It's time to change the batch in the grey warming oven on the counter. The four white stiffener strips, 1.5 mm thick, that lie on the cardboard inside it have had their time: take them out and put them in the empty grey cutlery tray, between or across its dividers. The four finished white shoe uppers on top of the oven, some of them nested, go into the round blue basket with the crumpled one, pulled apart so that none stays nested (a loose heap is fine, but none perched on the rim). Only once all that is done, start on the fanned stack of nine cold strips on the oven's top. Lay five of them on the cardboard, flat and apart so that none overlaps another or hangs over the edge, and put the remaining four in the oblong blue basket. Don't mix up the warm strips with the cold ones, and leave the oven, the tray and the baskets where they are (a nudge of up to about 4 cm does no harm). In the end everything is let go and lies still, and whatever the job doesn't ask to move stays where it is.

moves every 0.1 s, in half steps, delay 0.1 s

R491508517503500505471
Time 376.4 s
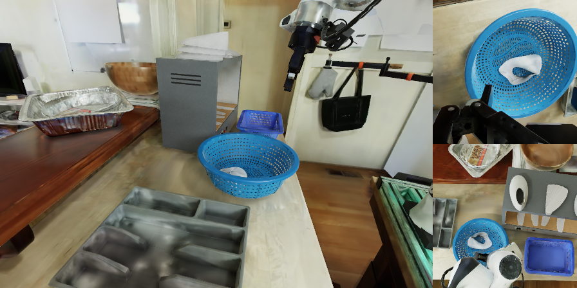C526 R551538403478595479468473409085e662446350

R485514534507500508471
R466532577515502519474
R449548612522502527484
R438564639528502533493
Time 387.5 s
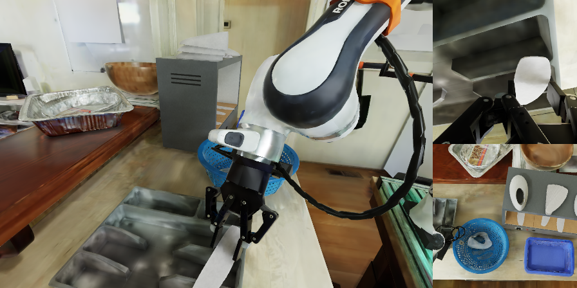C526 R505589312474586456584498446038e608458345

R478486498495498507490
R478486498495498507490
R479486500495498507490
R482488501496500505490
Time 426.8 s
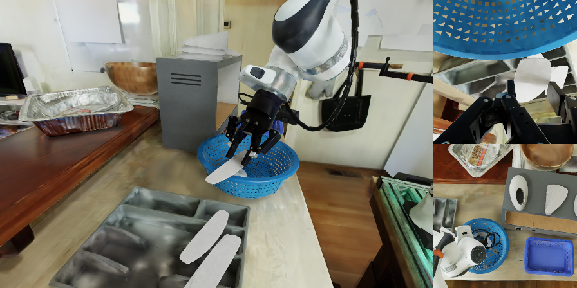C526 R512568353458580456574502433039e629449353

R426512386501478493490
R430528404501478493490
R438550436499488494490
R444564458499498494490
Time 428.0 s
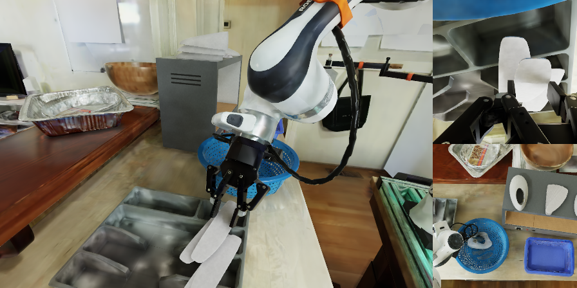C526 R505587328470582451585499447039e610457352

R463500507
R465500506
R465500508
R472504507
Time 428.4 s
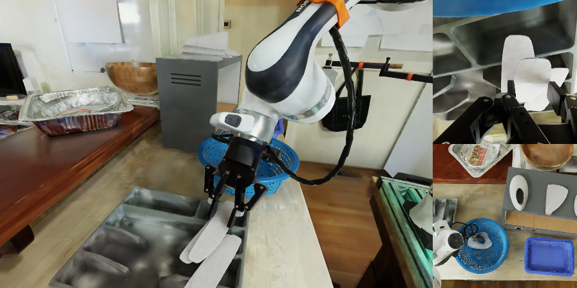C526 R503587328469582451585500447039e609458353

R481506506
R490506506
R496502505
hold
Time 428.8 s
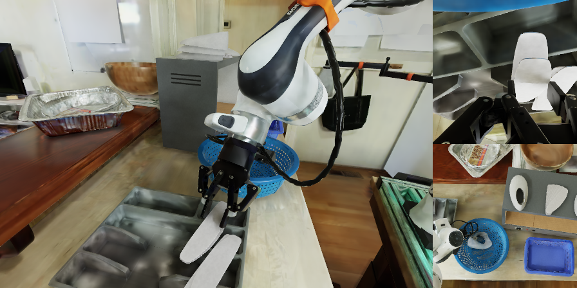C526 R500588328468581451584500446039e607459353

R503496501
R503496498
R505496497
R505496497
R505496497
R505496497
R505496497
R506496499
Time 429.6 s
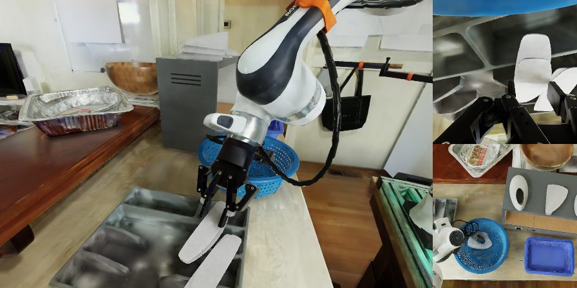C526 R499588329468581451584500445039e606459353

R504496500
R505496502
R505496502
R505498502
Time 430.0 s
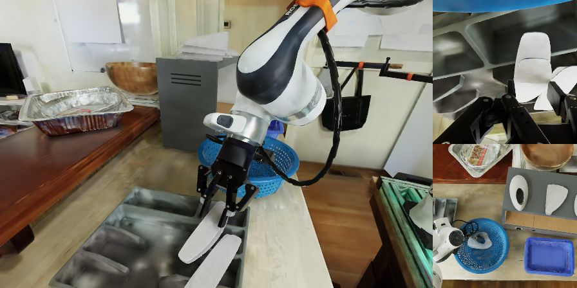C526 R499587329468581451584500445039e607459353

R507500501
R506500499
R506500499
R503500498499498498517
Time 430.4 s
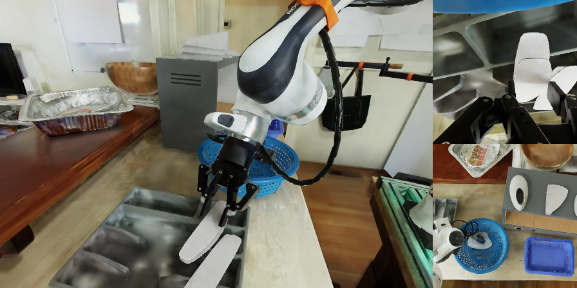C526 R500587329468581451584500445039e607459353

R502500499499498498517
R500500500499498498517
R500500500500498500508
hold
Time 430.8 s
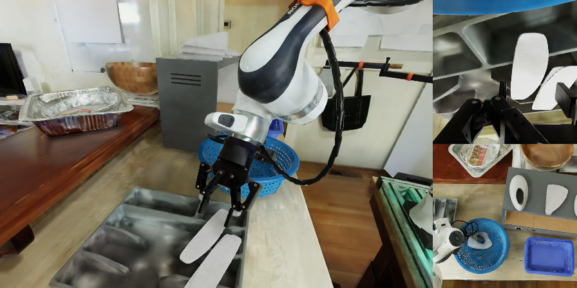C526 R500587329469581451584499445056e607459353

hold
hold
R500482504500500500471
R502462508500500500471
R508416523500500500474
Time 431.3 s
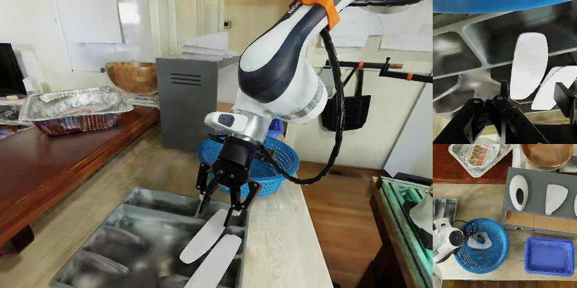C526 R500587329469581451584499446048e608458353

R515378535498500501484
R519352558503508501494
R524340574506516503500
R526344591509522504500
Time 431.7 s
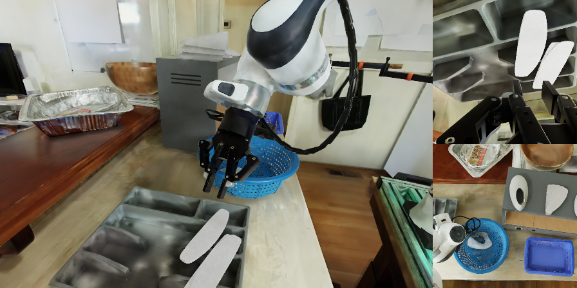C526 R500570334468582452584500445027e617453352

R529354599511526503500
R527362604511528503500
R524368606511528503500
R519370606511528503500
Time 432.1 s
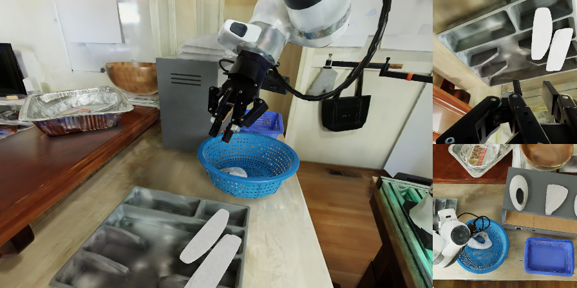C526 R502547349461583461576505435027e634447351

R517370607513526502500
R512368606511526503500
R506364607511526503500
R499362608511526503500
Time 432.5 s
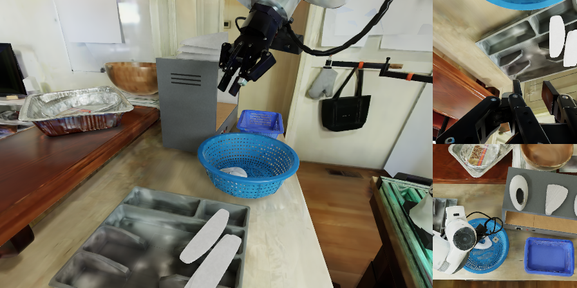C526 R505527366455585472566511426027e646445349

R495362609511526503500
R493364612511526503500
R490368616511528503500
R487378627511528503500
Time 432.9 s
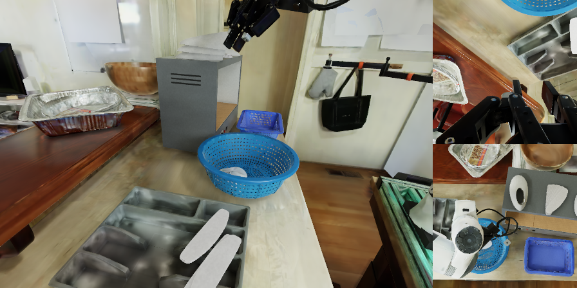C526 R508506383451586485555517418027e651445348

R483390636514528504500
R475412650514542504500
R468432663516556505500
R459462666516564505500
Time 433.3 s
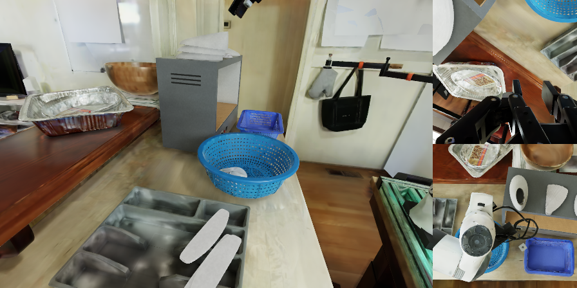C526 R510489403448585501538524411027e651445349

R450482667517564506500
R444496652516558507500
R441504635514550508500
R442504609509540508500
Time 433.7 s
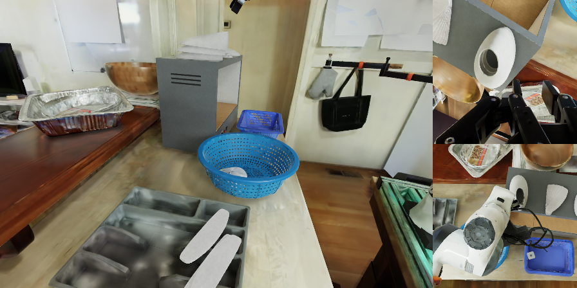C526 R510485427452584525507532406027e646445352

R445502589509530508500
R450498563507520508500
R453498543505512509500
R457496525504504507500
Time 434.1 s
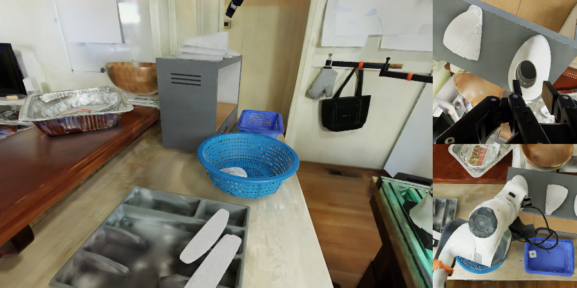C526 R508486439457583536491536407027e640446355

R461496516503500505500
R462498510503498505500
R464500509503498505500
R464502509
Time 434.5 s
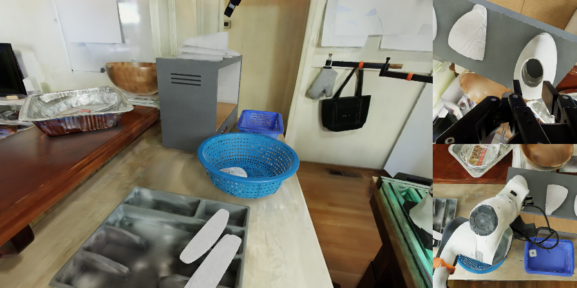C526 R507486440457582538488536408027e639446356

R464502509
R468502509
R476502507
R487500505
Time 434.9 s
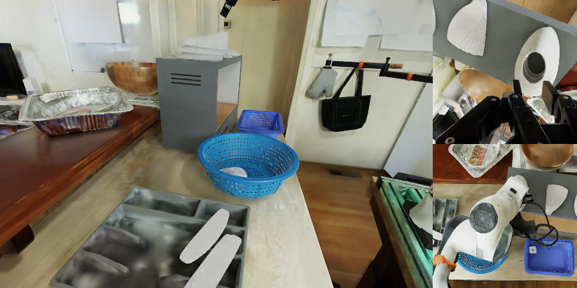C526 R504486441456581538489537408027e637447357

R497496502
R502496499
R504496495
R504500495
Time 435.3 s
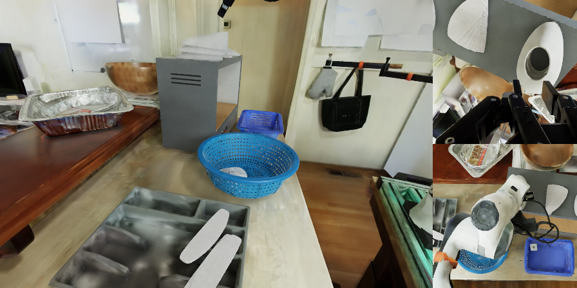C526 R502486442455581538488537408027e636447358

R506500494
R507500496
R507500496
R507500496
R507502496
R507502496
R505502497
R505504497
R505504497
R505504497
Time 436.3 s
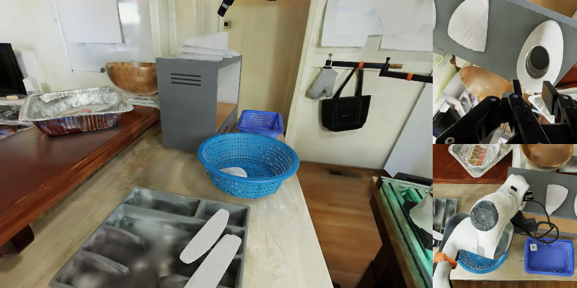C526 R502486442455581538488537408027e636447358

R503502498
hold
hold
R492514507
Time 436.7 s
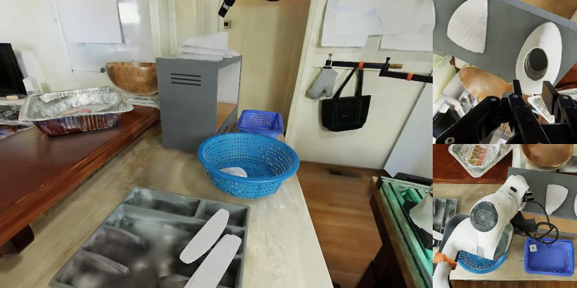C526 R503486441455581538489537408027e636447358

R482526513
R472544523500502500500
R459556533
R458558535
R462554538
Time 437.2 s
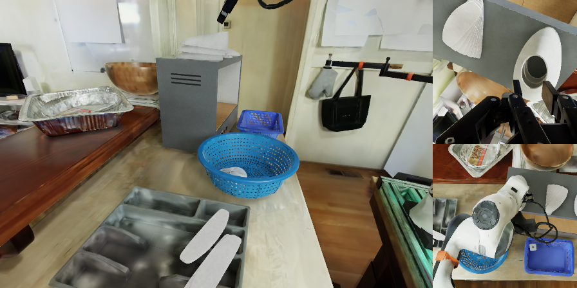C526 R502492443456582538489537408027e634448359

R471544535
R479536532
R484524525
R489516520
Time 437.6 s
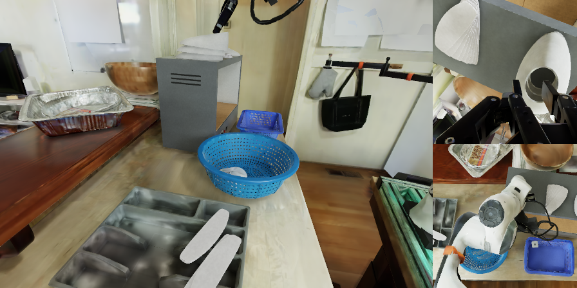C526 R499499446457582538488536408027e631449361

R488508516
R487504514
R487502514
R487502514
R487502514
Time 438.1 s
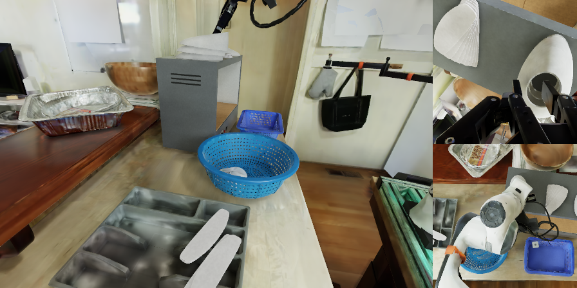C526 R499500446456582538488536408027e631449362

R489502513
R492502509
R494500506
R495498503
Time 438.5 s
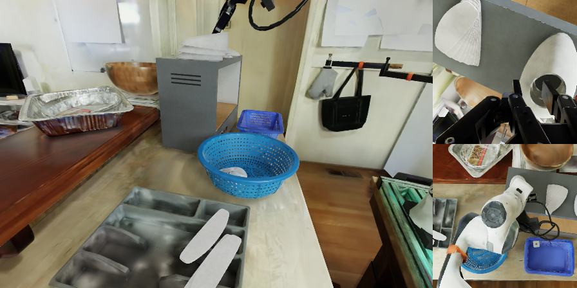C526 R498501448456581538488537408027e630449362

R497496502
R497494502
R498496501
hold
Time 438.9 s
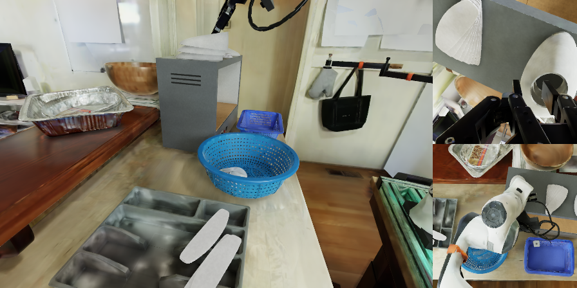C526 R498500448455581539488537408027e630449363

hold
hold
R500502500499502498473
R500500500499502498473
